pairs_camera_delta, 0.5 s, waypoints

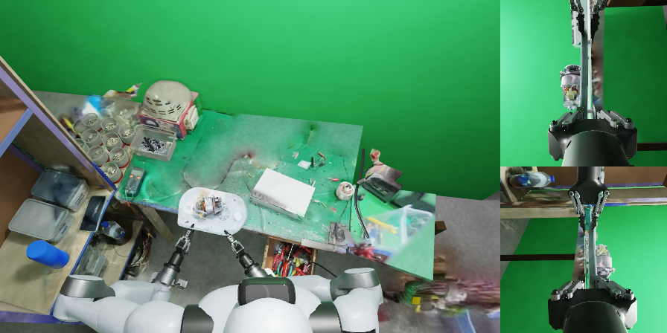R -101 278 1297, -60 -71 38, 2 -48 -88, 14. L -240 254 1305, 37 -81 45, -1 48 87, 19. Camera 1282, 1 -48 -88

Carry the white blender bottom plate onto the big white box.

R: position x=+0 y=-5 z=-10 rotation rx=+0.1 ry=+0.1 rz=-0.1 grip=-14 | L: position x=-1 y=-5 z=-10 rotation rx=+0.0 ry=-0.1 rz=-0.1 grip=-19
